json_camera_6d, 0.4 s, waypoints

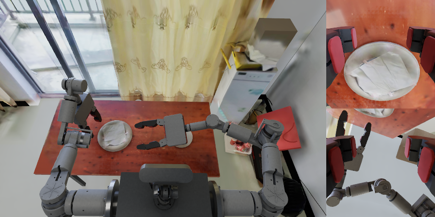R -147 171 1220, -96 20 22, 13 95 -29, 106. L -478 133 1392, 4 57 82, 30 -79 54, 106. Camera 1295, 2 -55 -83
{"right": {"position": [-0.147, 0.171, 1.220], "rotation": [0.262, 0.245, 0.934, 0.132, 0.949, -0.286], "gripper": 0.106}, "left": {"position": [-0.478, 0.133, 1.392], "rotation": [-0.952, -0.227, 0.204, 0.303, -0.787, 0.538], "gripper": 0.106}}

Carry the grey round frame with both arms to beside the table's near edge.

{"right": {"position": [-0.198, 0.187, 1.343], "rotation": [0.206, 0.573, 0.794, -0.218, 0.817, -0.533], "gripper": 0.106}, "left": {"position": [-0.477, 0.130, 1.392], "rotation": [-0.952, -0.228, 0.203, 0.303, -0.788, 0.536], "gripper": 0.106}}
